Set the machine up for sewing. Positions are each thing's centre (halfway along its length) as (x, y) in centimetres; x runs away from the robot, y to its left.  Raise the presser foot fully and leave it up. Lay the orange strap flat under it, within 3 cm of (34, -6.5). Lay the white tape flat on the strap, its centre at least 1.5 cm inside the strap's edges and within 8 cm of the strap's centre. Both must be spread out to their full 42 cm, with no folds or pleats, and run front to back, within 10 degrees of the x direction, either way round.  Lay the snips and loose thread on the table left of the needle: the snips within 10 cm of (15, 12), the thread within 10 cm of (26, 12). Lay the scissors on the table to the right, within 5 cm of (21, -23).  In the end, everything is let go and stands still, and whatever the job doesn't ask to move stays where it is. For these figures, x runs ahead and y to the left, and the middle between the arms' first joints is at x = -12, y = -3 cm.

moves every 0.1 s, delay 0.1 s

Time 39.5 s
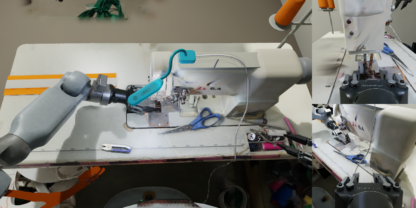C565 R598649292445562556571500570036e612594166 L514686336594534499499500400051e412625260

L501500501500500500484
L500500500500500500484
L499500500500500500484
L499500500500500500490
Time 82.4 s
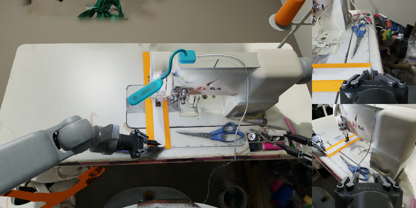C565 R598649292445562556571500570036e612594166 L516688295582557505505501400009e386610241

L501502491
L501502493
L501502494
L500502495500501500516
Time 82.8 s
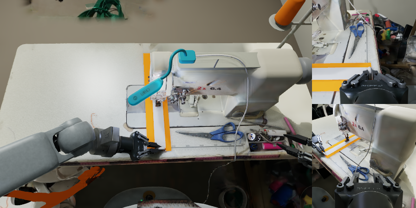C565 R598649292445562556571500570036e612594166 L516688293582557505505501400009e386610240

L500502496500501501516
L500502496500501501514
L500502497499501500505
L500502497
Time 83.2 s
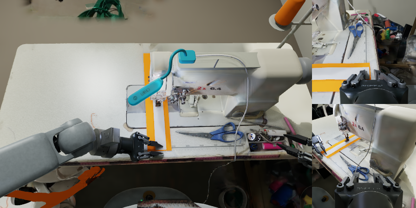C565 R598649292445562556571500570036e612594166 L516688292582557504505501400023e386610240

L499502498
L500502498
L500502498
L500502498
L499502499
L499501499
L499501499
L499501499
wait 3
L498498499
L497495499
L495487497
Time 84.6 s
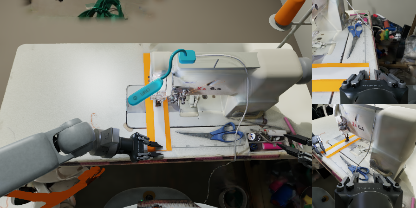C565 R598649292445562556571500570036e612594166 L516688292582557503504500400024e385610240

L494480495
L494472491
L493469486
L491469483
